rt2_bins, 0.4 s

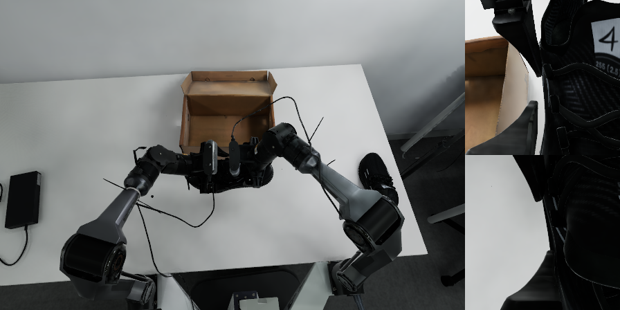R 294 -28 180, 6 29 -95, 100 -4 5, 76. L 292 36 192, 9 -77 -63, -98 6 -21, 86. Camera -28 33 963, 43 -3 -90, -7 -100 0

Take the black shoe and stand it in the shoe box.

0 128 128 127 128 128 127 167 127 128 128 128 127 127 157
